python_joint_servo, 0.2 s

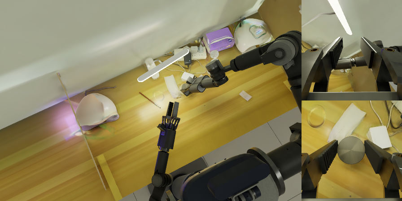R joints 22 93 -57 -91 82 21 74, 508 -177 71, 38 21 -90, 48 -88 0, 50. L joints 101 97 -39 -107 75 10 -119, 393 -28 293, 78 -60 17, -43 -32 84, 35. Camera 133 202 1429, 27 -12 -95, -43 -90 -1
right.servo_j([0.376, 1.630, -0.999, -1.593, 1.436, 0.375, 1.298])
right.gripper.move(0.050)
left.servo_j([1.757, 1.686, -0.673, -1.864, 1.309, 0.180, -2.079])
left.gripper.move(0.035)

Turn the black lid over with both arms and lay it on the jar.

right.servo_j([0.339, 1.620, -0.982, -1.532, 1.531, 0.394, 1.178])
right.gripper.move(0.040)
left.servo_j([1.757, 1.686, -0.673, -1.864, 1.308, 0.179, -2.078])
left.gripper.move(0.036)
